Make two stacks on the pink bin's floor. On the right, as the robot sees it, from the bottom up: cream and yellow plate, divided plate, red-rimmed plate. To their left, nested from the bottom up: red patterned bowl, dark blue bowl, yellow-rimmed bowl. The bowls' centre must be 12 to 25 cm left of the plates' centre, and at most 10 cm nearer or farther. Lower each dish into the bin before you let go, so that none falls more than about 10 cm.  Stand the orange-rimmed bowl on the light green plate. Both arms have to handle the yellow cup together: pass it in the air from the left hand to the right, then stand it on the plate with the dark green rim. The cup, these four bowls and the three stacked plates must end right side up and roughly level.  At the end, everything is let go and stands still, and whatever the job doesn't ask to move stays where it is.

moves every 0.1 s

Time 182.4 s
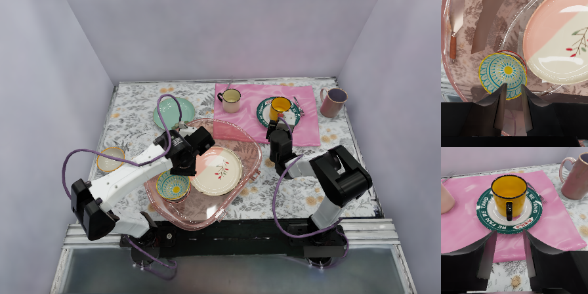C560 R556713398521515597598499479042 L460697338482589542598520501024

L460484518508511497500
L466489521508513497500
L470488523508514496500
L472485525509515495500
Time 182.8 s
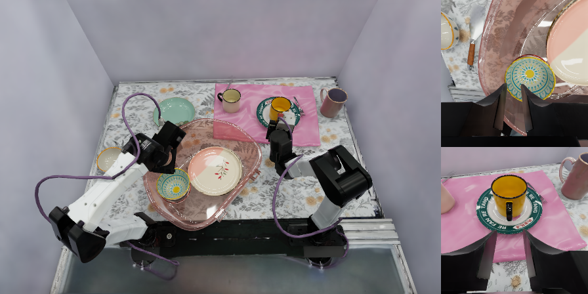C560 R556713398521515597598499479042 L445694341485588546598519496024

L473483526510515495500
L473482527511516495500
L473484527512518495500
L472485529512519495500
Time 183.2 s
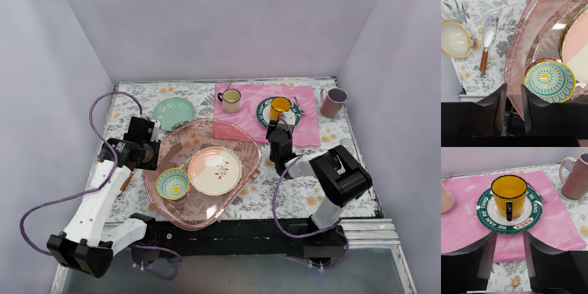C560 R556713398521515597598499479042 L433692344492586550598515491024

L472490530513520495500
L473494531514521496500
L474500532516521496500
L474501532517522497500
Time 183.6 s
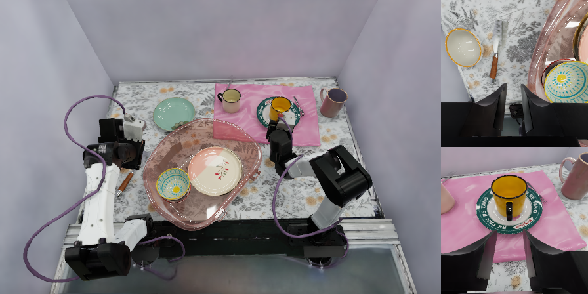C560 R556713398521515597598499479042 L421695346500585553598510483024

L474502534518521497500
L473503535519521498500
L472506536519521498500
L470508535519520499500
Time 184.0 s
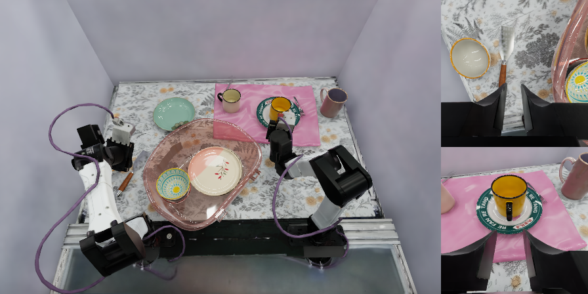C560 R556713398521515597598499479042 L411701350510581558596507473024

L469508534519519499500
L469508534520519500500
L479501530518516501500
L482502528517515501500
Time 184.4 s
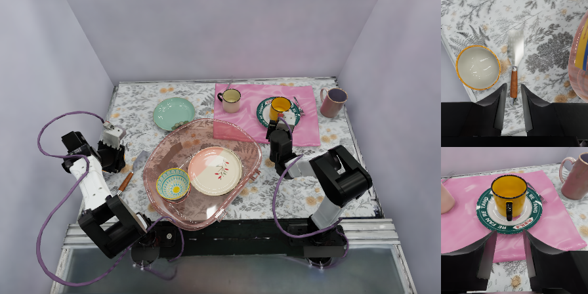C560 R556713398521515597598499479042 L402707353519576562593505464024

L484502525517514502500
L483506524516512501500
L485504519513509501500
L490501519513508501500
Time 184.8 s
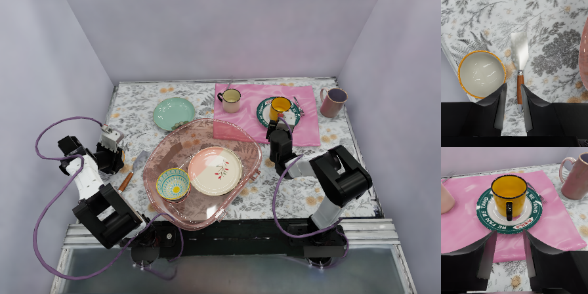C560 R556713398521515597598499479042 L399712356525572564590506458024

L492499518513507502500
L493501517512506501500
L492502515510505501500
L492500516510505501500
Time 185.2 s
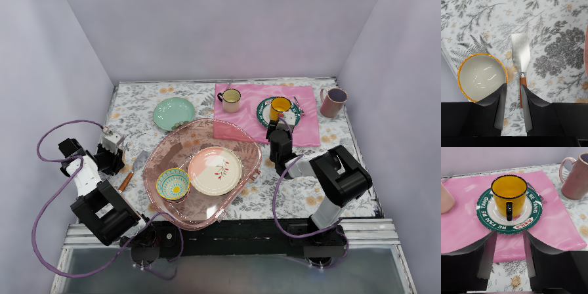C560 R556713398521515597598499479042 L398715357527570566589508455024

L492499515510505501500
L492500515510504500500
L493500514510504500500
L494497513509503500500
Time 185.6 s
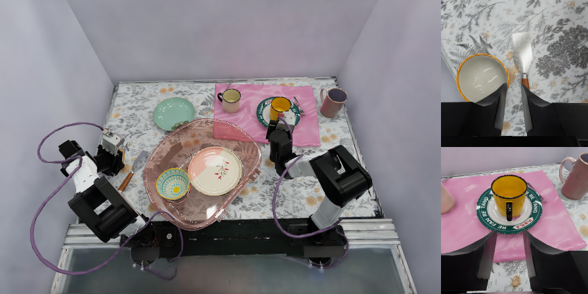C560 R556713398521515597598499479042 L398717357529569566588508453024

L495494513509503501500
L495491513509503501500
L495492513509503500500
L496492512508502500500
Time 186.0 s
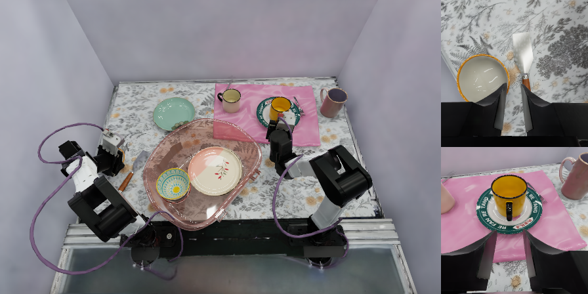C560 R556713398521515597598499479042 L397717358529569567587509452024

L496492512508502500500
L496493511507502500500
L497494508505501500500
L498496505503501500500
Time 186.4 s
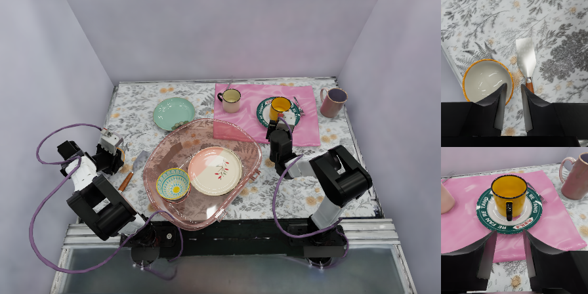C560 R556713398521515597598499479042 L397716360530565570587511452024

L499496503
L499497501
L499498500
L498498500
L498498500
L499498500
L499498500
L499498500
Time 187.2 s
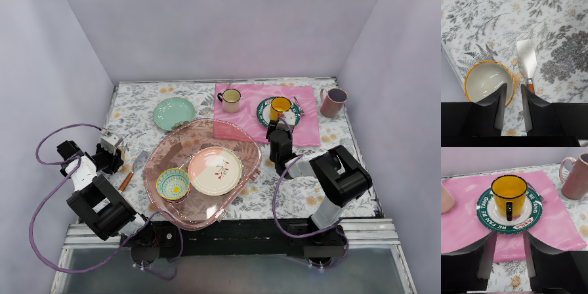C560 R556713398521515597598499479042 L397716361531564571587512451024

hold
hold
hold
L501501499
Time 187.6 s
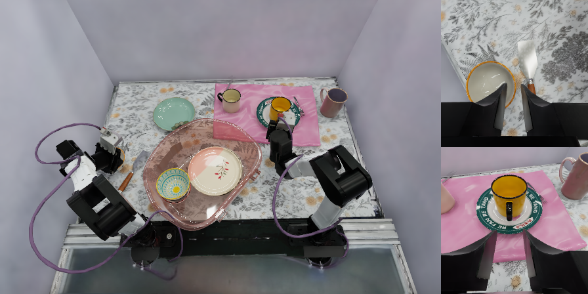C560 R556713398521515597598499479042 L396715361530564571587513452024

hold
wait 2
L499509499
L498515499500500501500
L498520499499500502500
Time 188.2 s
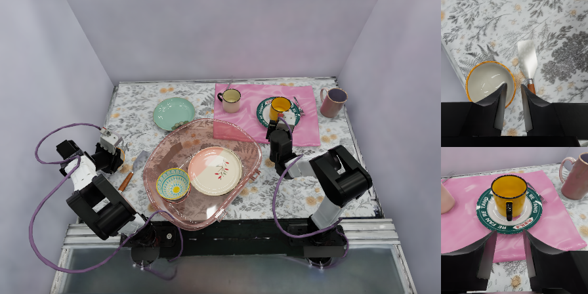C560 R556713398521515597598499479042 L396716361530564571587513452024

L498520498
L499522497
L498521498
L498522498
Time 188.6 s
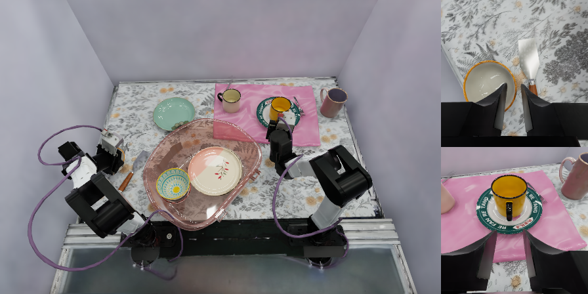C560 R556713398521515597598499479042 L396719361530564571586513451024

L499522497
L499521497
L499520497
L498518497
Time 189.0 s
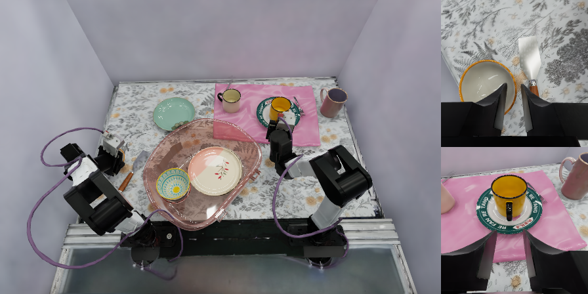C560 R556713398521515597598499479042 L395722362530564571586513451024

L499516496
L500513496
L500512495
L500512495
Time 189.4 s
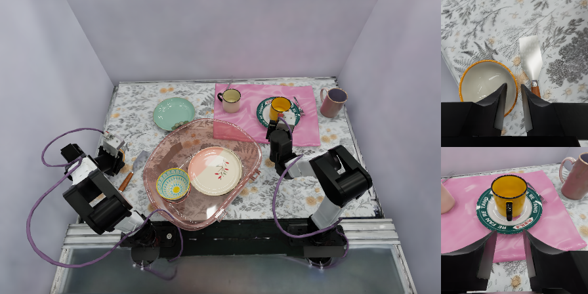C560 R556713398521515597598499479042 L395723362530564571586514451024

L501512495
L501510495
L500506497
L498502499
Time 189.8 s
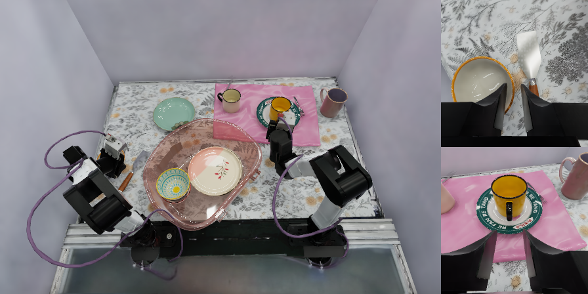C560 R556713398521515597598499479042 L395726361530565570586513451024

hold
hold
hold
hold
hold
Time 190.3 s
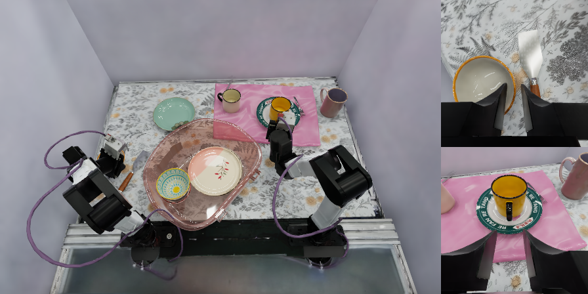C560 R556713398521515597598499479042 L395726361529565570586514451024

L501500500500500499476
L501500500500500499476
L501500500500500499485
hold
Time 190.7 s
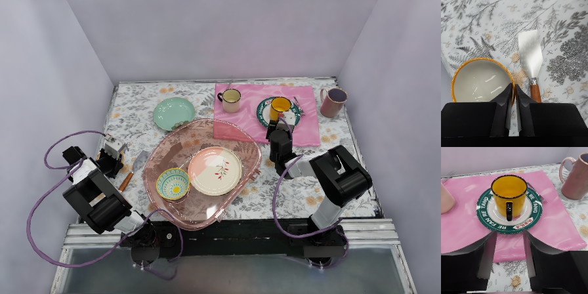C560 R556713398521515597598499479042 L395726361529565570586514451004

hold
L501499500
L501490500
L501481500
L501473500
L500465501
